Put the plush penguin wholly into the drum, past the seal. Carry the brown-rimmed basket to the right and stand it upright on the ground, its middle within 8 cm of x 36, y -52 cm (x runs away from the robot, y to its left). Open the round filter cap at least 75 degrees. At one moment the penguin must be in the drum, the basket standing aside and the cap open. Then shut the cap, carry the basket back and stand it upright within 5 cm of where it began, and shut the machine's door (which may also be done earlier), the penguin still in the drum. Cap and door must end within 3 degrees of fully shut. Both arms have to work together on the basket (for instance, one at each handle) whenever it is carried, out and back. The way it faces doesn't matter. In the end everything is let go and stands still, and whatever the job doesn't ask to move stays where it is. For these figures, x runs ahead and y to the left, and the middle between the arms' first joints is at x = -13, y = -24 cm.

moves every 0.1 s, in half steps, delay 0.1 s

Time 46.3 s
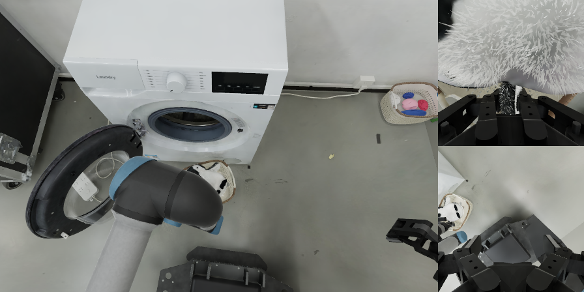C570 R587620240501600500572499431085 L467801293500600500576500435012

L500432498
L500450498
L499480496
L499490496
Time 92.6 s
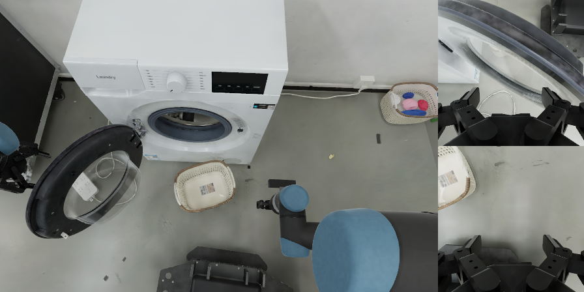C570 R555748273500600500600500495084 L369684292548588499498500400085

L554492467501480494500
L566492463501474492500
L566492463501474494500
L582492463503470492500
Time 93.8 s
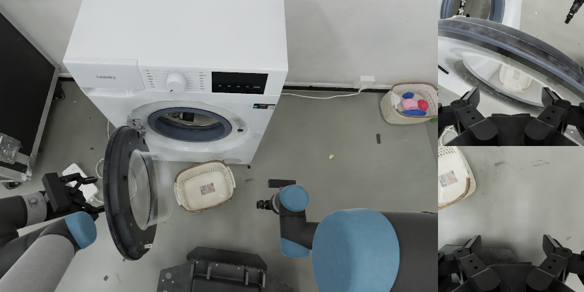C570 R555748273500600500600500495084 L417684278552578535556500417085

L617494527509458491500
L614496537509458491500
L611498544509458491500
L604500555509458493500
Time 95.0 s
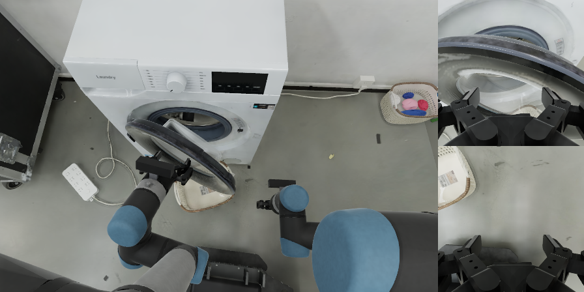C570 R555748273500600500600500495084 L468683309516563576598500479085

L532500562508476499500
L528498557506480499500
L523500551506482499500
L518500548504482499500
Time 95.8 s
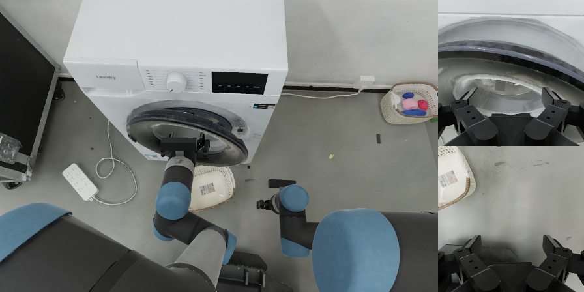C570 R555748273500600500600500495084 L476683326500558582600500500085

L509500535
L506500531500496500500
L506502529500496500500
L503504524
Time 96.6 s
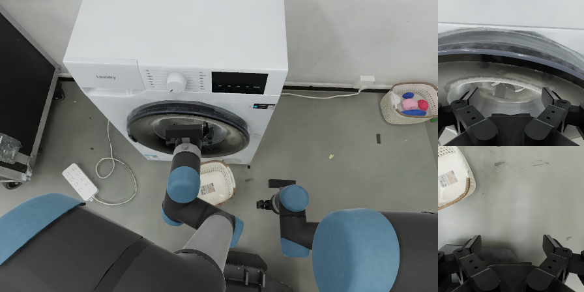C570 R555748273500600500600500495084 L478683335496557582600500505085

L500506516
L499504510
L497502506
L496500503
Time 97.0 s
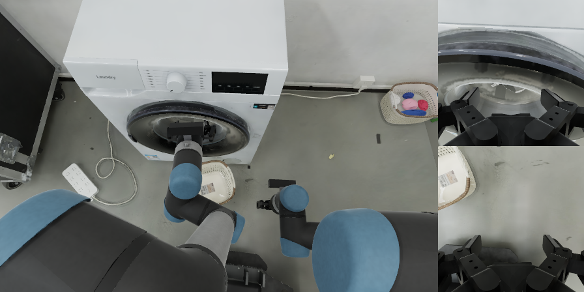C570 R555748273500600500600500495084 L478684337496557582600500505085

L496500503
L496500503
L496500503
L496500503
L496498503
L496498503
L498490488
L499480474
L501456443
L504440425
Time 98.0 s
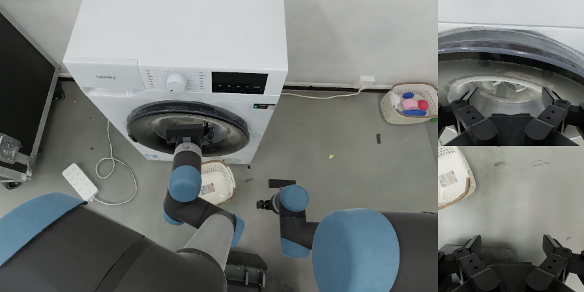C570 R555748273500600500600500495084 L478683334495558582600501505085

L507434416
L508440424
L505454445
L505466461
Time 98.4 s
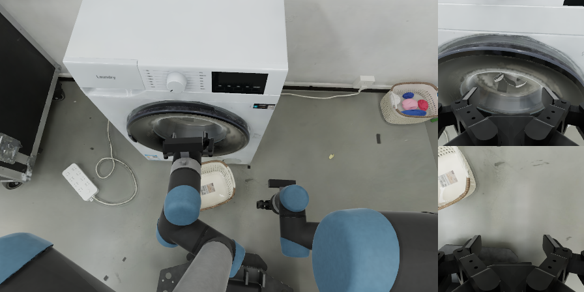C570 R555748273500600500600500495084 L478673320495557582600501505085

L504482483
L503490492
L502494500
L502494498
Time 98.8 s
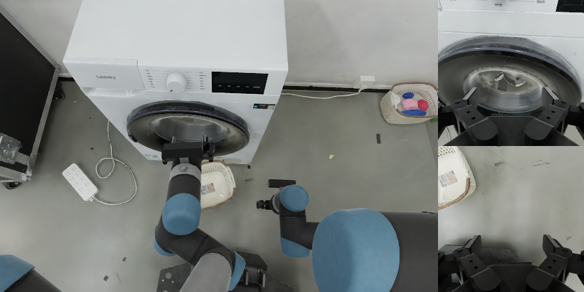C570 R555748273500600500600500495084 L479671317495557582600501505085

L502494500
L502494500
L502494500
L502494500
L502494500
L502494500
L502494500
L502494500
L502496500
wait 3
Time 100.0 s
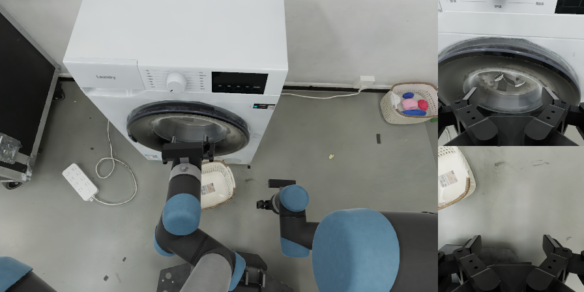C570 R555748273500600500600500495084 L479670317495557582600501505085

hold
hold
hold
hold
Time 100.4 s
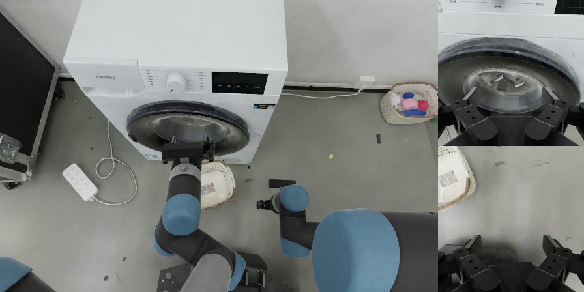C570 R555748273500600500600500495084 L479670317495557582600501505085

hold
hold
hold
hold
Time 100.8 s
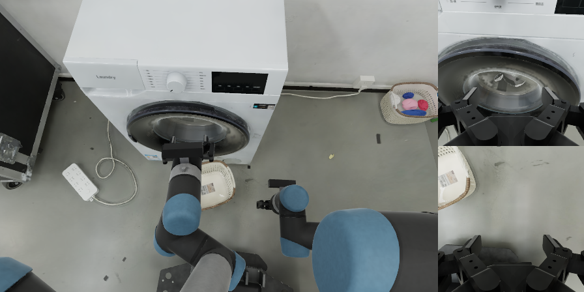C570 R555748273500600500600500495084 L479670317495557582600501505085

hold
hold
hold
hold
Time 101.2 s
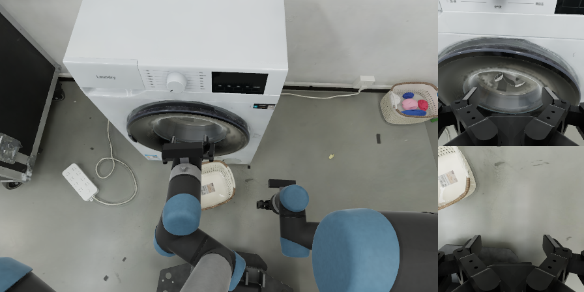C570 R555748273500600500600500495084 L479670317495557582600501505085

done
